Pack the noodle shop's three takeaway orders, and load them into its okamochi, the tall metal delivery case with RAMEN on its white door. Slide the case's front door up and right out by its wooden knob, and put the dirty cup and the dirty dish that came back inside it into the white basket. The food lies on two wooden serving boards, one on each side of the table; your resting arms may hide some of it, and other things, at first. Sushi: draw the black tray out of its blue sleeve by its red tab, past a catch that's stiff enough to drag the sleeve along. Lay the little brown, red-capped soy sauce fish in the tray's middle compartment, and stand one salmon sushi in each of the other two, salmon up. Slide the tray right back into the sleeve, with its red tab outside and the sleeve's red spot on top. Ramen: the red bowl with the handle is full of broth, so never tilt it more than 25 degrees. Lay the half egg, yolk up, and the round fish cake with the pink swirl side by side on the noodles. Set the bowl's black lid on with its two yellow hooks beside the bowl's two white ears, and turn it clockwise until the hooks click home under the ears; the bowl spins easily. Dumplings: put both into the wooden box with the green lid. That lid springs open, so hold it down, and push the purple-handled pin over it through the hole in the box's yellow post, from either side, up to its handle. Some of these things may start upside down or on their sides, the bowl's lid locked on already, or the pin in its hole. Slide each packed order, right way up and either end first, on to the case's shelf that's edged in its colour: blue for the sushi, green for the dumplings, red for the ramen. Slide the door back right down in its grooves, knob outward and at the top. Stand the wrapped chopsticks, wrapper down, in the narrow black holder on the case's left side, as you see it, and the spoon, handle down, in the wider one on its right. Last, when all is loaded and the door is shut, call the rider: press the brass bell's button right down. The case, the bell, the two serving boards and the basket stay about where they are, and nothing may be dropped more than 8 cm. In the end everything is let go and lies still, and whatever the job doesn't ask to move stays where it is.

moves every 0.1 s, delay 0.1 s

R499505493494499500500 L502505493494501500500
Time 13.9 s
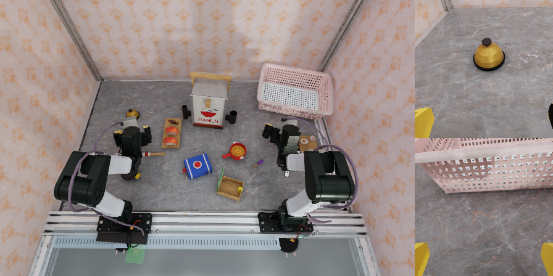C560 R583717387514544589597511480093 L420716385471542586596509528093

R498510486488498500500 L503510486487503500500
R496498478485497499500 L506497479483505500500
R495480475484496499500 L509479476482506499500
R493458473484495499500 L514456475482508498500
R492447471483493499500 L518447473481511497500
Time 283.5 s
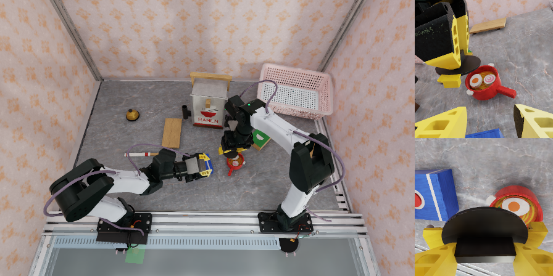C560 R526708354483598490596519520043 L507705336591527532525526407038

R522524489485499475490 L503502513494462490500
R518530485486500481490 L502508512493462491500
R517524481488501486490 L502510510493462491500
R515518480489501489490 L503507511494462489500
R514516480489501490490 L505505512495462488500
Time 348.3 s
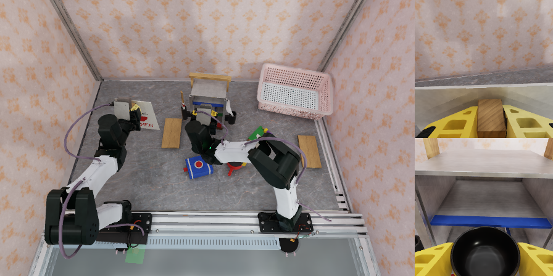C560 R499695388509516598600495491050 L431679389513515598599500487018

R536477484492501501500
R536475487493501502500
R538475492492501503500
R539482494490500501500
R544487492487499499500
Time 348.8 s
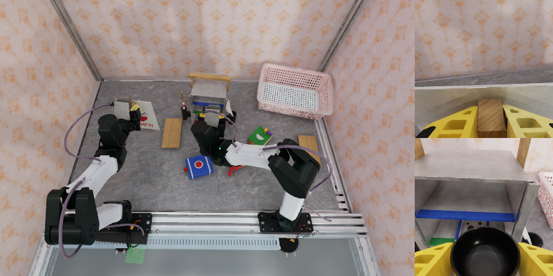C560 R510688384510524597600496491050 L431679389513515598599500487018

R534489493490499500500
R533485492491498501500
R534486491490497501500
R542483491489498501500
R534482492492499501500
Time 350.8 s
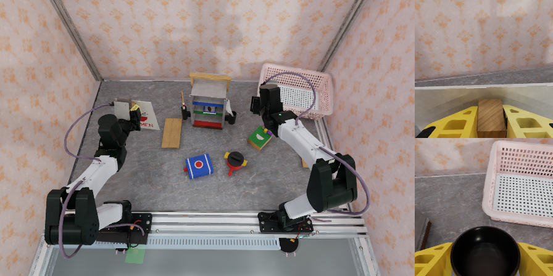C560 R559684401508556583600500491050 L431679389513515598599500487018

R516489530
R515492527500498501500
R514492530500497501500
R518493536499497501500
R516494527
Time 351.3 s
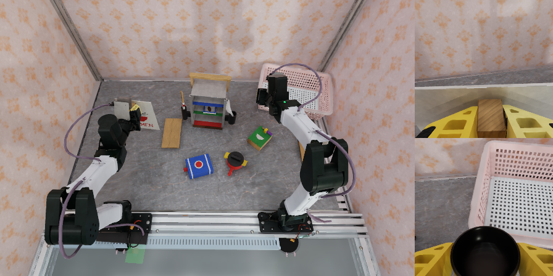C560 R568688414508559580599500489050 L431679389513515598599500487018

R515498525498498500500
R515499526497497500500
R519500533496498500500
R517498524497498500500
R517501522495498500500
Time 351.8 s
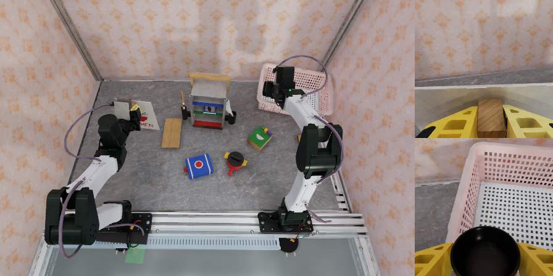C560 R577693425509563577599500488050 L431679389513515598599500487018

R517503523494497501500
R520504531494497501500
R516503521495498500500
R516504519495498500500
R515502522495498501500
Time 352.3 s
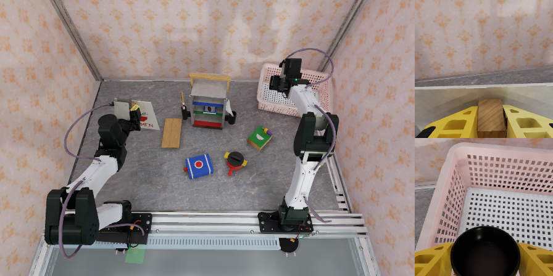C560 R586698434509569572599500488050 L431679389513515598599500487018

R519500532496498501500
R518501525496499501500
R517510520494499500500
R514517518493499501500
R511516519495498501500
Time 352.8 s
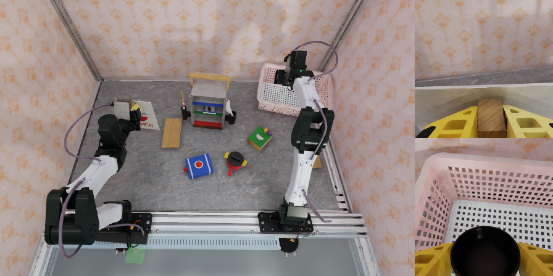C560 R593701447509570570599500487050 L431679389513515598599500487018

R508525513495498501500
R505531507495499501500
R501531505497499500500
R499529506
R499524506
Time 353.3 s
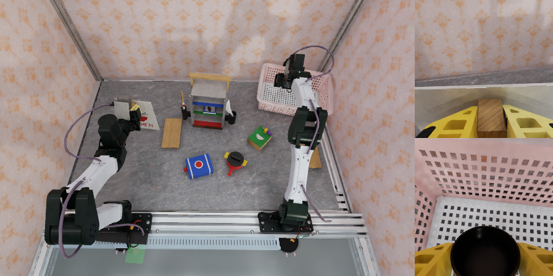C560 R596715451508575565599500487050 L431679389513515598599500487018

R499522506502498500500
R499520507
R499512507503498500500
R499509505
R498508504502499500500
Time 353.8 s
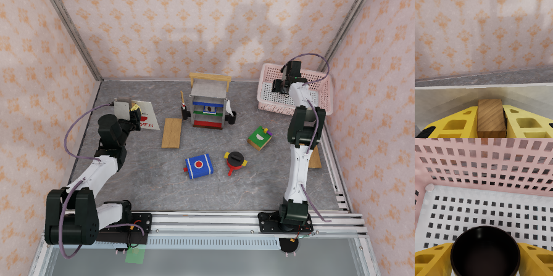C560 R596723450508576564599500487050 L431679389513515598599500487018

R499507504
R499505504
R499507503501499500500
R498509502
R498508502
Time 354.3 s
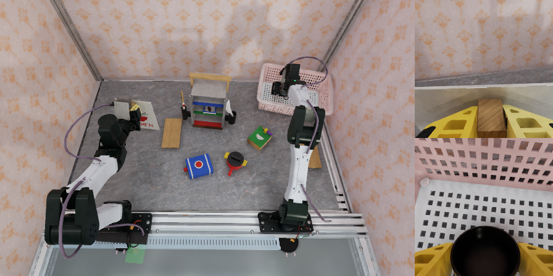C560 R596726450508576564599500487050 L431679389513515598599500487018

R499505503
R499504503
R499501504
R499500504
R499500504
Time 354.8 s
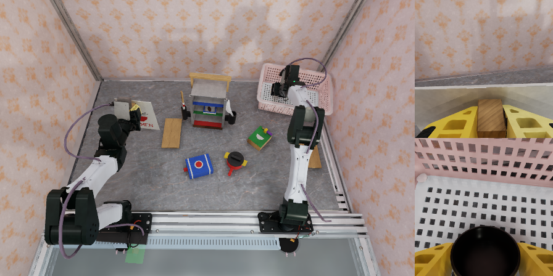C560 R596727450508576564599500487050 L431679389513515598599500487018

R499501503
R499501502
R498500501
R499498501
R499498501
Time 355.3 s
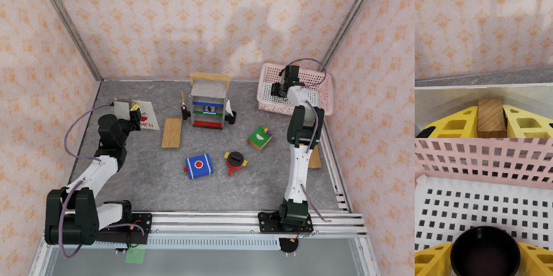C560 R596728451508576565599500488050 L431679389513515598599500487018

hold
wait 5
R500499500499500500516
R500499500499500500516
R500498500500500500510
hold
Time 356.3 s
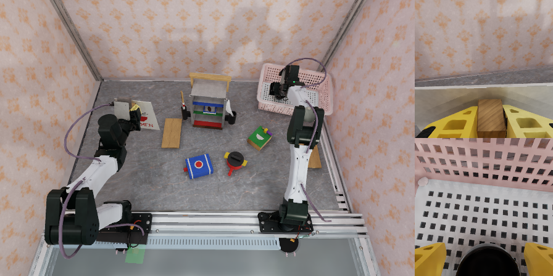C560 R596727451508575565599500488065 L431679389513515598599500487018

R500501498
hold
R499496495498500500500
R499491491497500500500
R498480487496500500500
R498468485497500500500
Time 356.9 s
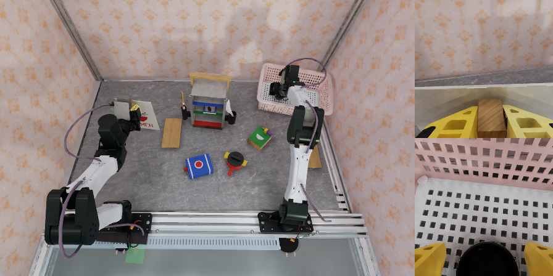C560 R596728450507577563599500488065 L431679389513515598599500487018

R498454482497500500500
R498438482
R500417487503500500500
R501423493505500499500
R502418496506501499500
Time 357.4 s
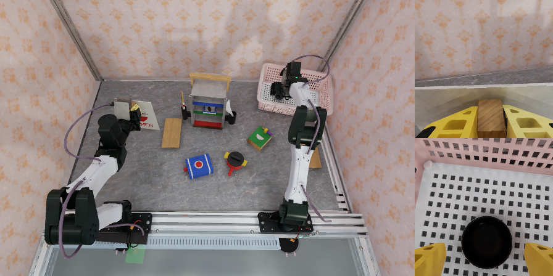C560 R595718446507580560599500488065 L431679389513515598599500487018

R495420489508502499500
R490416484511503498500
R483428473511504498508
R476440466512504499508
R473452467513505499505
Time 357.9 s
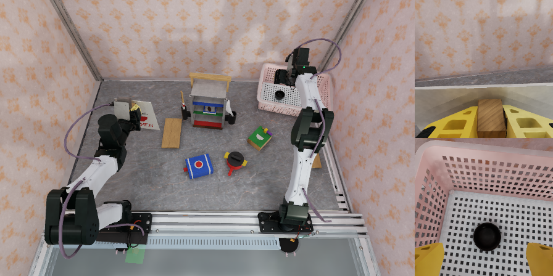C560 R592697440508575565599500488073 L431679389513515598599500487018

R473460470513506499500
R477464472514507498500
R480465469513508498500
R486465475513507499500
R486463476514507499500
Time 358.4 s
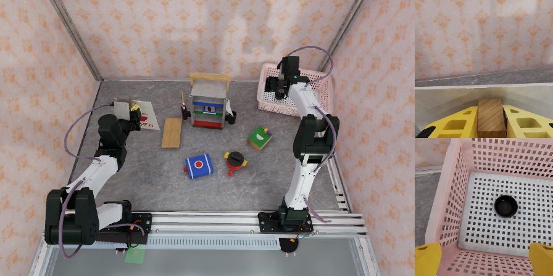C560 R579694426509573568599499488073 L431679389513515598599500487018

R485464474514508499500
R482467466513508499500
R485468474512507499500
R486468473513508499500
R487469472513509499500
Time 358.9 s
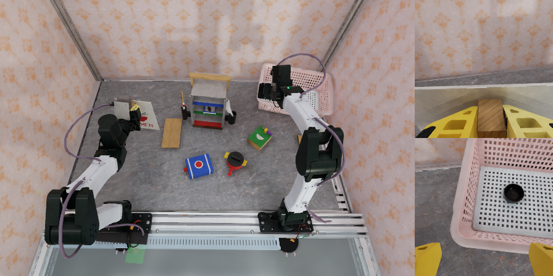C560 R571689415512568572599498486073 L431679389513515598599500487018

R484473464512509499500
R488472472511508500500
R490471472512508500500
R491472470512509500500
R486476462512509500500
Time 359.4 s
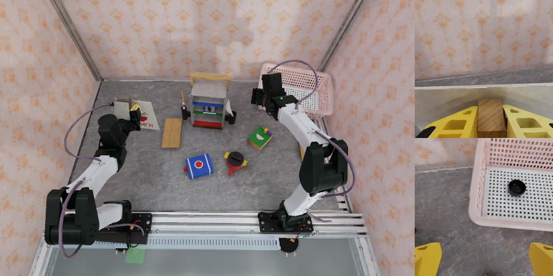C560 R563686404515564575598496483073 L431679389513516598599500487018

R490477470511508500500
R491474471512509501500
R491474470513510501500
R486474464514510501500
R491476470512509501500
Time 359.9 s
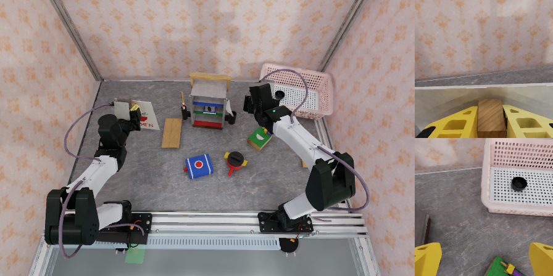C560 R552681392517557580598497482073 L431679389513516598599500487018

R489481476513510502500
R485489480514511502500
R475494479515509502500
R482492485514509503500
R485495494515510503500
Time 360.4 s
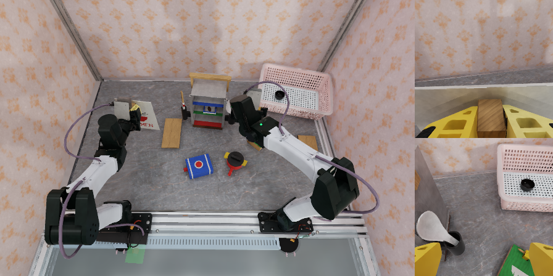C560 R539679384517549586598499482073 L431679389513516598599500487018

R483503501514510503500
R474513502514509501500
R478512500511507501500
R480510501512508502500
R480507502514509502500
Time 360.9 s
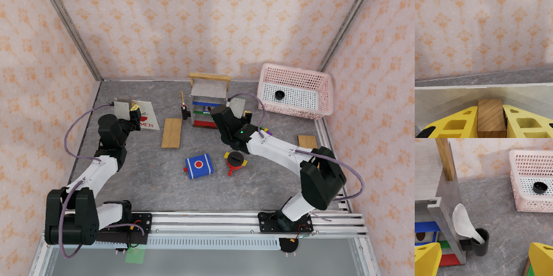C560 R527685385520540589598499479073 L431679389513516598599500487018

R474511502514509502500
R480507501512508502500
R480503502513508503500
R478497504515508504500
R470500504515508504500
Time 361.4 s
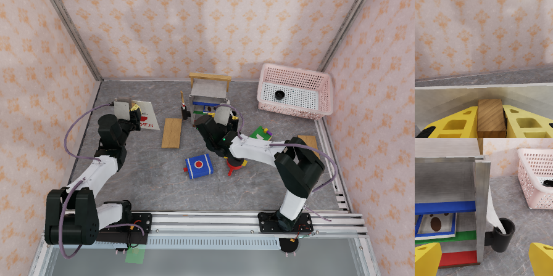C560 R516694387523533592597497476073 L431679389513516598599500487018

R474500502513507503500
R477500503512506503500
R482498505511506503500
R483498506511506503500
R484499504509505501500
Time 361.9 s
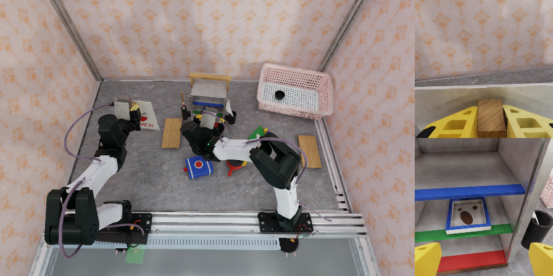C560 R505701389524525594597499475073 L431679389513516598599500487018

R487498502508504501500
R493493500507504501500
R499492502506504501500
R503492504505505500500
R504494506504505500500
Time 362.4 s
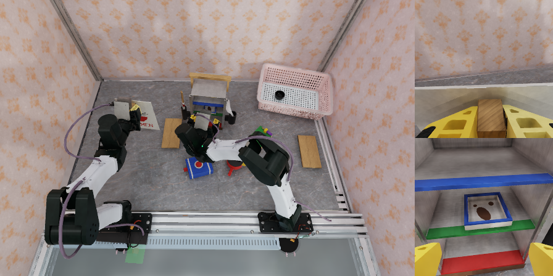C560 R500703391524522595597500476073 L431679389513516598599500487018

R506496507503505500500
R508497507503505499500
R508498508503504499500
R509497508503504500500
R508496507503504500500
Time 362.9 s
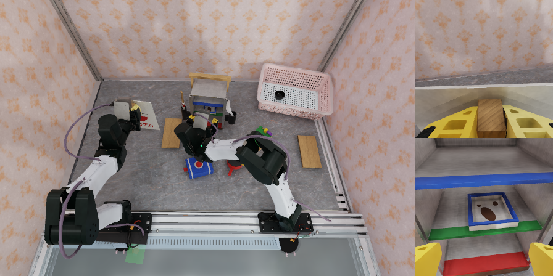C560 R500705392524522594597499475073 L431679389513516598599500487018

R507495505503504501500
R506495503502504501500
R506495503502504501500
R506494503502503501500
R507496502502503500500
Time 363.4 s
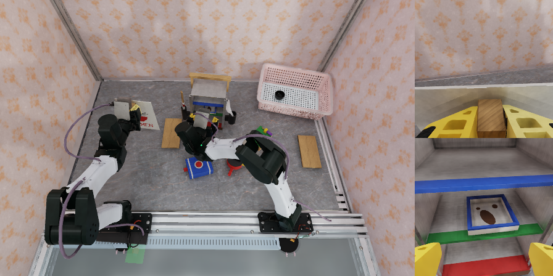C560 R500704393525521595597500475073 L431679389513516598599500487018

R507497501502503500500
R505497500502503500500
R504498499
R503498499
R502499499
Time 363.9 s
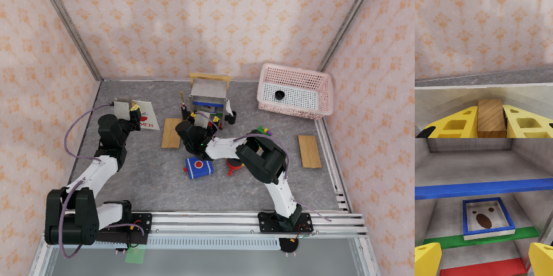C560 R501704394527520594596500473073 L431679389513516598599500487018

hold
hold
hold
hold
R499500504500495500495
R498499508500490501495
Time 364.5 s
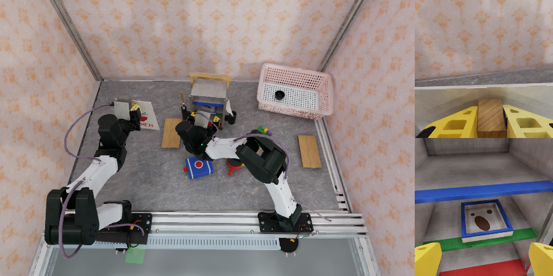C560 R501703394527519594596501472072 L431679389513516598599500487018

R501502511500490500500
R502502514499491500500
R499497515500493502500
R497497514500494502500
R495500513500494501500
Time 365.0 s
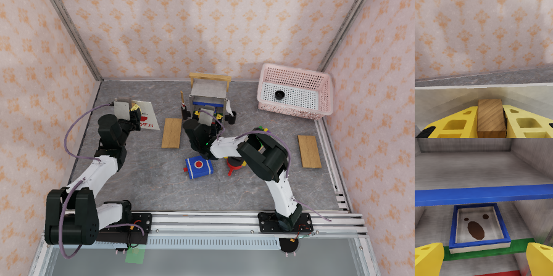C560 R505705398524519595597499476069 L431679389513516598599500487018

R494502512499495501500
R493503511499495501500
R493503511499495501500
R493501512500496502500
R493499514500496502500
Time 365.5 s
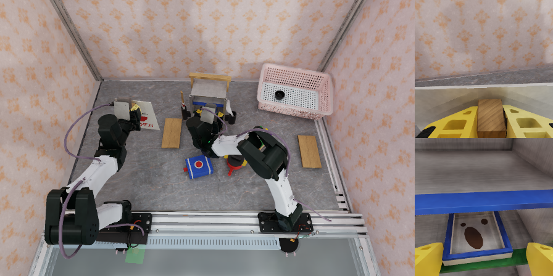C560 R506706401523520595597498477069 L431679389513516598599500487018

R494499513500497502500
R495498511500497502500
R496498509500497502500
R497498509500498502500
R497498509500498502500
R497498509500498502500
